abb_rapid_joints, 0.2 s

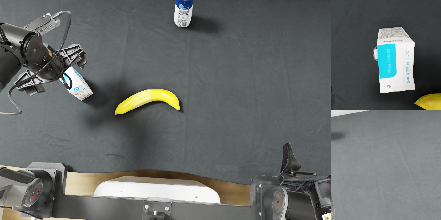R joints -8 0 -27 5 64 -1, 111 -309 246, 82 -2 -57, -8 -99 -9, 100. L joints -14 86 -56 3 61 -51, 266 256 157, 5 2 -100, 60 -80 2, 100. Camera 69 -13 851, 18 1 -98, 7 -100 0
T_ROB_R: MoveAbsJ [-8.0,0.2,-26.6,4.7,63.7,-0.5], vmax, fine, tool0;
T_ROB_R: g_MoveTo 99.8;
T_ROB_L: MoveAbsJ [-13.8,85.9,-55.7,2.7,60.7,-50.8], vmax, fine, tool0;
T_ROB_L: g_MoveTo 99.8;

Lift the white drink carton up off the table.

T_ROB_L: MoveAbsJ [-13.6,89.5,-58.7,0.9,62.8,-52.2], vmax, fine, tool0;
